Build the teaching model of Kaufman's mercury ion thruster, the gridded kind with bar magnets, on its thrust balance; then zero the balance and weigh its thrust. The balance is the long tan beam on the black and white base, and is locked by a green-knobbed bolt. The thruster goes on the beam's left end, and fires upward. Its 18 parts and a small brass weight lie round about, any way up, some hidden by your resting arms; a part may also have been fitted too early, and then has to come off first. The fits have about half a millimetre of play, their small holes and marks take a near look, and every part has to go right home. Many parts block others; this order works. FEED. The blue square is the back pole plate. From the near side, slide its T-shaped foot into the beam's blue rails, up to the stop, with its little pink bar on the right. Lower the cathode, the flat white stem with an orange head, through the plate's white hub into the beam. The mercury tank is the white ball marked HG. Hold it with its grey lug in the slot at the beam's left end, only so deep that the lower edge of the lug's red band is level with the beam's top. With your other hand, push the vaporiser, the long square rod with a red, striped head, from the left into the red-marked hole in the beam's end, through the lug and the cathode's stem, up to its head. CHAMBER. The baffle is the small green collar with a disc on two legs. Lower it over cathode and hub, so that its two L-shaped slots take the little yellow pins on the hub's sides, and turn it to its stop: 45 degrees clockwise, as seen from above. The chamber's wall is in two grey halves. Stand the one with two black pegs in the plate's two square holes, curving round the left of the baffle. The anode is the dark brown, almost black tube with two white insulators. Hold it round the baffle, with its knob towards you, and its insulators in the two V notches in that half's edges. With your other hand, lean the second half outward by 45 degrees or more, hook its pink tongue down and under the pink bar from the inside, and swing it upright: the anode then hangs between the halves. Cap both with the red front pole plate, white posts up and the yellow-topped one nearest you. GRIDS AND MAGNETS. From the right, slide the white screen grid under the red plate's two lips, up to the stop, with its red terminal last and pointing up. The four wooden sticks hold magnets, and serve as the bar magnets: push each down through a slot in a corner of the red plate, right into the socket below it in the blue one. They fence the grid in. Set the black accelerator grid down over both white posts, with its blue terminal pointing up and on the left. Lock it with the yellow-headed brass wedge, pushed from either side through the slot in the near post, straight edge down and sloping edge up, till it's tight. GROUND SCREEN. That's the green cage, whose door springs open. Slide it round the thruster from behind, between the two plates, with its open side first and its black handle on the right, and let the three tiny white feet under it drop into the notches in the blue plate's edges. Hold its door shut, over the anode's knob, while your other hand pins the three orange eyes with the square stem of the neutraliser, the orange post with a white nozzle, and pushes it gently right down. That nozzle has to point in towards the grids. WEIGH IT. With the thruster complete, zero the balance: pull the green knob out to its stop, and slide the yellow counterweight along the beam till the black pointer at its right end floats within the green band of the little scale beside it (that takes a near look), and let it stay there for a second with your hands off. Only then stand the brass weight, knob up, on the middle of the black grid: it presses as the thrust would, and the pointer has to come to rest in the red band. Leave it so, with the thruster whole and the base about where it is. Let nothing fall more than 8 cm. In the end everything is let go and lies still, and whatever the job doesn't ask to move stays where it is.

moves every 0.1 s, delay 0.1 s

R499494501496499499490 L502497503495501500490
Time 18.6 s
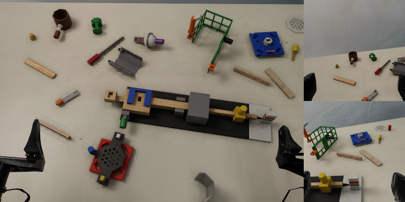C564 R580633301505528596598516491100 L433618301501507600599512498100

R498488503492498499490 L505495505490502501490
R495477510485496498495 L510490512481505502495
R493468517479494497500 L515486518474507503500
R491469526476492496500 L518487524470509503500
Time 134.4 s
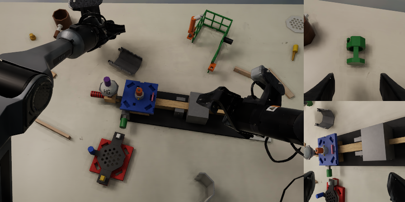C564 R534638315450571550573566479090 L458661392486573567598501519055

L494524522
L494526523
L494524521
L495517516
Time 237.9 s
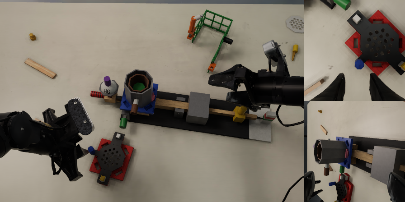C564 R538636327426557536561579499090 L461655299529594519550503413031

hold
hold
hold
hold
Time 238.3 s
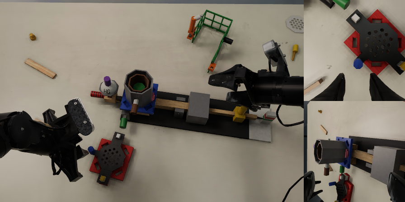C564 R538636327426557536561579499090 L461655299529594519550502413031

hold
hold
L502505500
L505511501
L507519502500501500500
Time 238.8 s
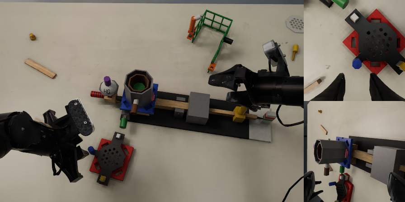C564 R538636327426557536561579499090 L461656298529594517550501413031

L510523506
L510522507
L508520507
L506514506
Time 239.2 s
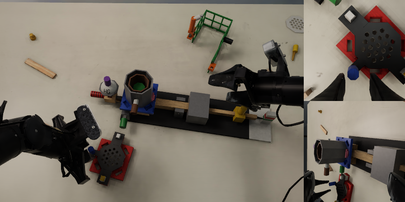C564 R538636327426557536561579499090 L464664298529594516549499413031

L504509506
L503504505
L502502503
L501500502502501500493
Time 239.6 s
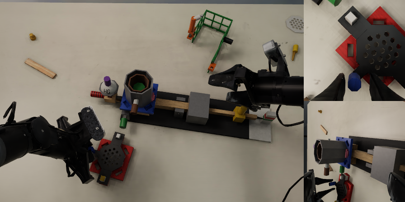C564 R538636327426557536561579499090 L465667299530594517549500413031

L501500502501501500493
L501500502
L500500502
L500499502
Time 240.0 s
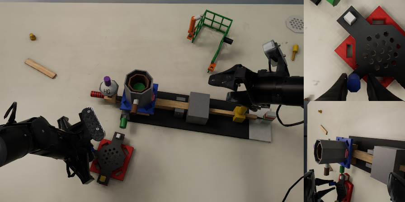C564 R538636327426557536561579499090 L465667299530594516549500413024

L500499502
L500499502501500500476
L500499502501500500476
L501499501501500500487
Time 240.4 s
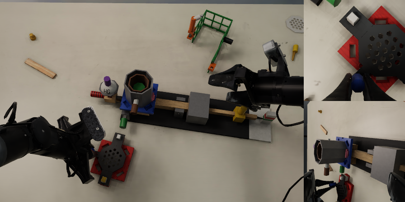C564 R538636327426557536561579499090 L465667299530594517549500413014

L501499501501500500488
L500499501500500500488
hold
hold
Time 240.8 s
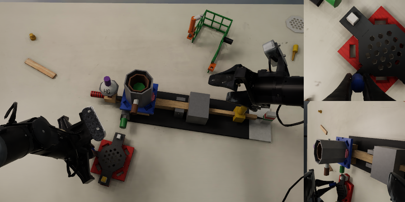C564 R538636327426557536561579499090 L465667299530594517548501412013

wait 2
L500498500
L501496501
L501493501
L501490501
L500488500
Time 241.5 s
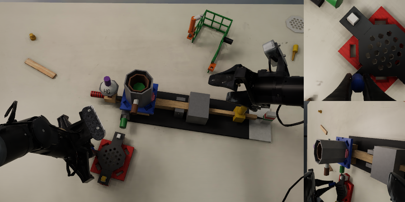C564 R538636327426557536561579499090 L465666300529594517548501412014

L499487500500499500490
L499485500
L500484500
L500482500
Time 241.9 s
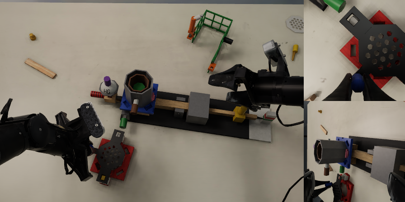C564 R538636327426557536561579499090 L465662300529594518548502412014

L500480499
L500482499
L500484499
L500490499
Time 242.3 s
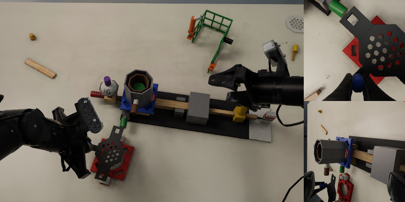C564 R538636327426557536561579499090 L465657300529594518548502412014

L500495499
L500498499
L500498500
L500498500
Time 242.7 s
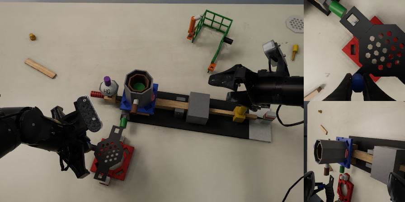C564 R538636327426557536561579499090 L465655300529594517548501412014

L501498500
hold
hold
hold
hold
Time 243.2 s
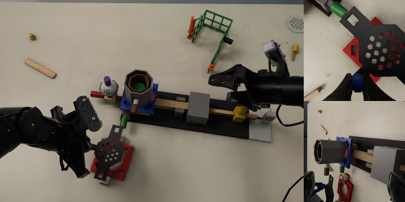C564 R538636327426557536561579499090 L465655300529594518549501413014

hold
L509495498502504498490
L517490496503508495490
L532480492505516491490
L545472489506522487490
L552470488506525487490
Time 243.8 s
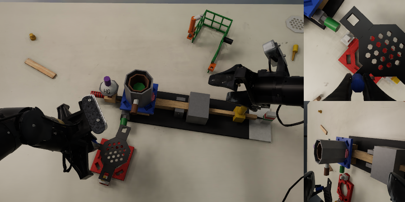C564 R538636327426557536561579499090 L471651299536592518540503408014

L554471488505525488490
L554487496502522495490
L554503504499519502490
L554521509497515508490
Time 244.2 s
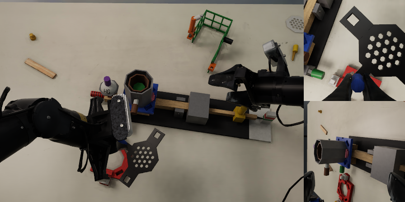C564 R538636327426557536561579499090 L489642297549586511514505401014

L554532511497512511490
L551540508499510512490
L549543505500509511490
L538543502501507508490
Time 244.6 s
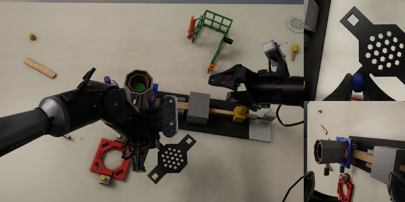C564 R538636327426557536561579499090 L507652300540592501498502400014

L529542500501506506490
L516538500501503503490
L508534500
L504526501
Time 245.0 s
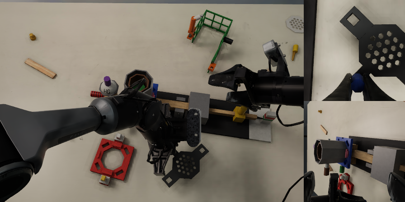C564 R538636327426557536561579499090 L515665301534594499492502400014

L502522499
L500518497
L499514496
L498511496
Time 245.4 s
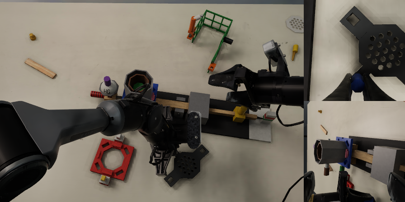C564 R538636327426557536561579499090 L516670301534594500492503400014

L498509496
L498508496
L498507497
L498507496
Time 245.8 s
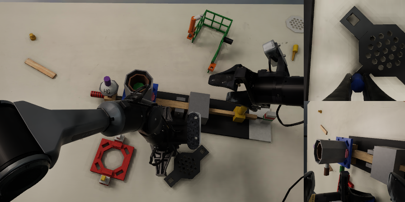C564 R538636327426557536561579499090 L516671301534594500492503400014

L498506497
L499504498
hold
hold
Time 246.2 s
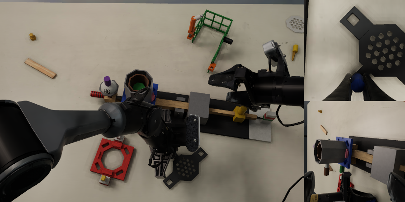C564 R538636327426557536561579499090 L516672301534594499492502400014

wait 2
L500500500500500501517
L500500500500500501517
L500499500500500500512
hold
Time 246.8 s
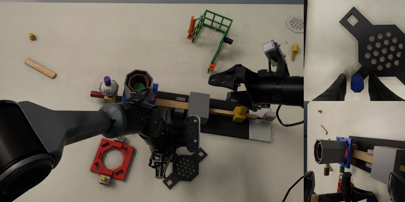C564 R538636327426557536561579499090 L516672300534594499491502400028

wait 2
L498494502
L495488503
L491477503500499500500
L489467503
L488464500499493501540
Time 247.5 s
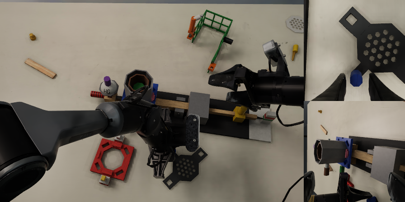C564 R538636327426557536561579499090 L514669300533594499491502400029

L489465496499489502540
L490469494498482502540
L491472491498477502537
L491474490499474502524
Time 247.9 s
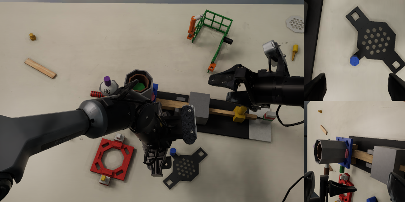C564 R538636327426557536561579499090 L511659299531595502504501400083

L490476490499472502509
L489477491499470500500
L488478492500470499500
L485481494500469498500
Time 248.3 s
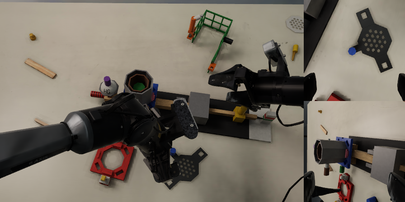C564 R538636327426557536561579499090 L508651297528595511535500406099

L483483496501468498500
L473495499501467499500
L464506500501466500500
L453518501501466500500
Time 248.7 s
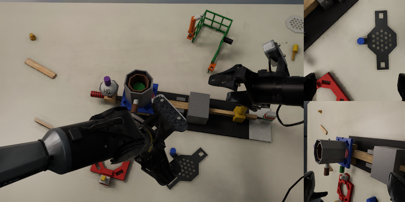C564 R538636327426557536561579499090 L502647295522595521566501425099

L449524502502465500500
L450525500503467498500
L452524498503469497500
L463518498503476496500
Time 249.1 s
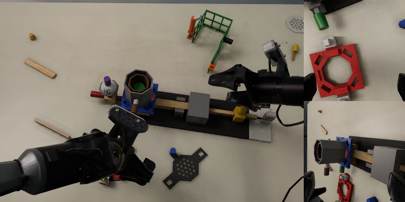C564 R538636327426557536561579499090 L484656294510595529589504455099

L473513498503482496500
L487506500502490497500
L496501501501496497500
hold
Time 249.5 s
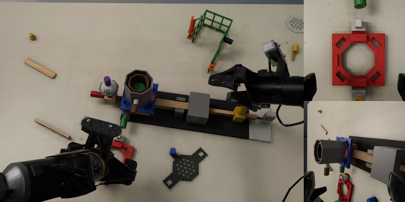C564 R538636327426557536561579499090 L474660293505594533596504474099

L501498501
hold
hold
hold
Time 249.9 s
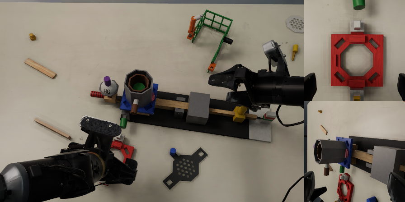C564 R538636327426557536561579499090 L475660293507594533596502474099

hold
hold
hold
hold
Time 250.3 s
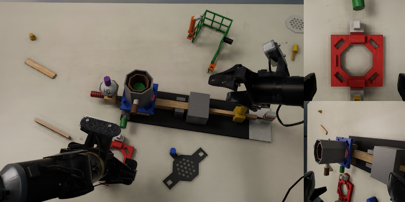C564 R538636327426557536561579499090 L475660293507594533596502473099

L501506502
L502511505
L504522509
L504530511
L504531511
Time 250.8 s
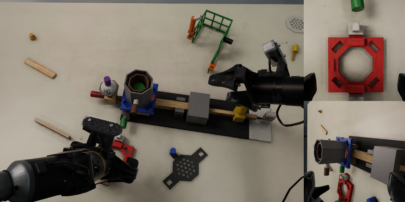C564 R538636327426557536561579499090 L476664295508594533596501473099

L503529509
L502521506
L501515504
L500509502
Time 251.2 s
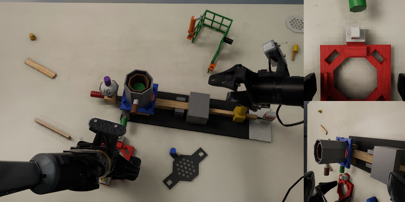C564 R538636327426557536561579499090 L477671298508594534596501473099

L499506501
L498504500
L498504500
L498504499
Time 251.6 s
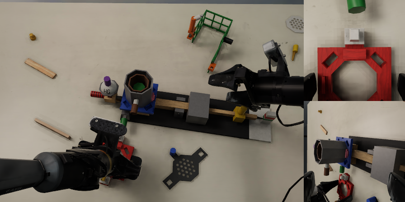C564 R538636327426557536561579499090 L477672298509594534596501473099

L498503499
L499502500
L499502500500500501460
L499501500500500500460
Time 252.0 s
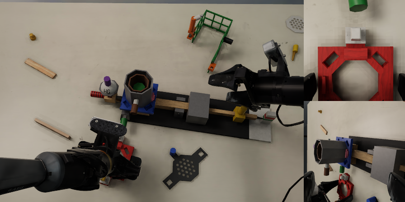C564 R538636327426557536561579499090 L477673298508594533596501473093

L500500500500500500460
L500500500500500500460
L500500500500500500460
hold
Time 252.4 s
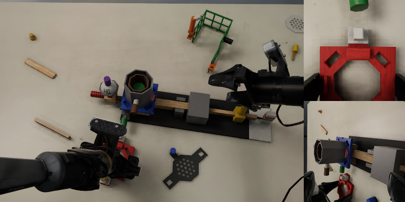C564 R538636327426557536561579499090 L477673298508594533596501473088

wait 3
L500497499
L500494498
L500484497
L501473497
L503459500502500500490
L505449503
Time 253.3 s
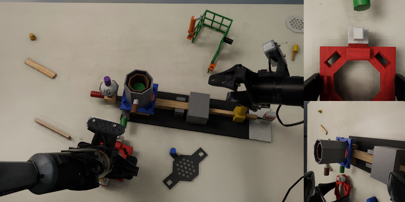C564 R538636327426557536561579499090 L476669297507594533597502474088

L506441507502499499490
L505436510501498500490
L505435512499498499490
L506437513
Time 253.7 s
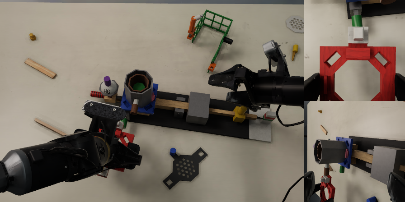C564 R538636327426557536561579499090 L477651300506593535597503476088

L513447522498498499490
L521455531499497499490
L526466543499496499490
L528475549499496500490
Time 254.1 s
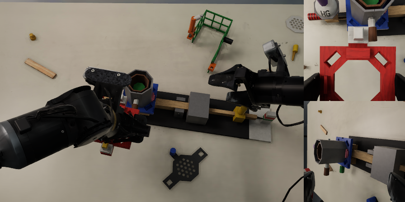C564 R538636327426557536561579499090 L482635309505594534598502480088

L526482552500496500490
L523486553500497499490
L517493546
L513498539500499499490
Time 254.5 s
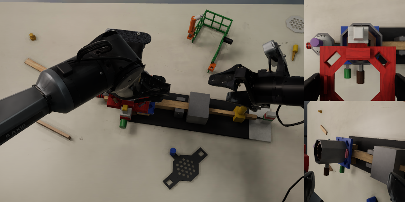C564 R538636327426557536561579499090 L490631327502594534599503486088

L509505526
L506510518
L505510510
L506507506501501497490
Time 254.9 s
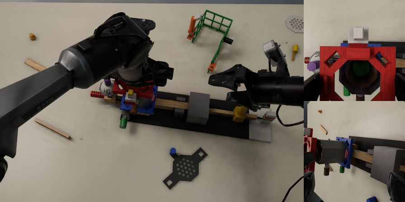C564 R538636327426557536561579499090 L491635336500595532599504487088

L505502503502501497490
L504499501
L504497501
L503496501
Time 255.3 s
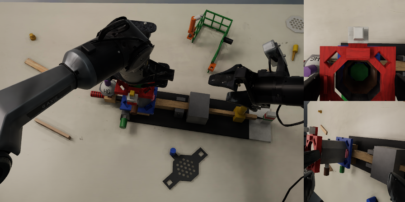C564 R538636327426557536561579499090 L491637336501595532599504487088

L503495501
L503496501
L502496501
L501496501
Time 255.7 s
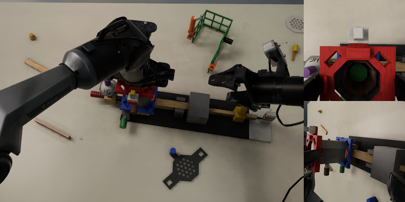C564 R538636327426557536561579499090 L492637337502594533599503487088

L501497500
L501497500
L501497501
L500498501
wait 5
L501500500500501499490
L501501499501501498490
L501503499
L499505499
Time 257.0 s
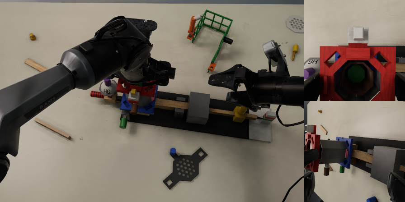C564 R538636327426557536561579499090 L493636337504594535599501485088

L498508498
L498508498
L498509498
L498510498
